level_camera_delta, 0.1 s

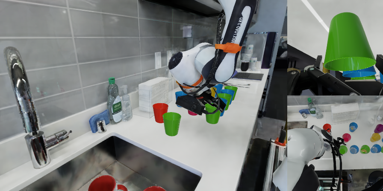R 321 304 691, 62 71 34, -48 0 88, 88. Camera 375, -1 31 95, 100 4 0

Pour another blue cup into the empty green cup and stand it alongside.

R493471497500498500500
